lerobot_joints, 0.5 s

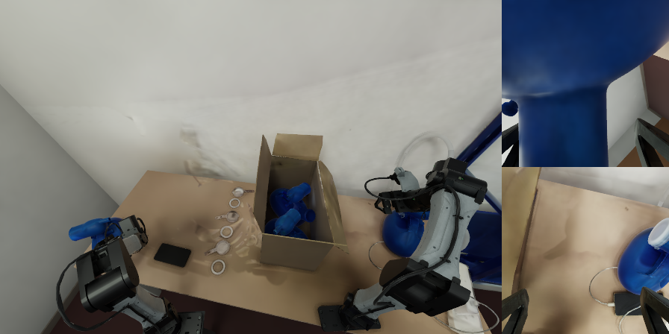R joints -40 91 109 -89 -17 -38, 275 -473 304, 44 2 -90, 2 -100 -1, 98. L joints 31 98 44 1 -66 80, 207 614 108, -26 91 -33, -56 -42 -71, 91. Camera -69 9 880, 69 0 -72, -4 -100 -3
{"right_j1.pos": -39.5, "right_j2.pos": 90.8, "right_j3.pos": 109.3, "right_j4.pos": -88.8, "right_j5.pos": -16.9, "right_j6.pos": -37.8, "right_grip.pos": 100, "left_j1.pos": 31.1, "left_j2.pos": 98.1, "left_j3.pos": 44.0, "left_j4.pos": 0.7, "left_j5.pos": -65.7, "left_j6.pos": 80.0, "left_grip.pos": 92}

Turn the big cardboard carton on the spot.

{"right_j1.pos": -39.5, "right_j2.pos": 90.8, "right_j3.pos": 109.3, "right_j4.pos": -88.8, "right_j5.pos": -16.9, "right_j6.pos": -37.8, "right_grip.pos": 100, "left_j1.pos": 22.3, "left_j2.pos": 95.6, "left_j3.pos": 50.9, "left_j4.pos": -27.1, "left_j5.pos": -69.5, "left_j6.pos": 59.8, "left_grip.pos": 93}
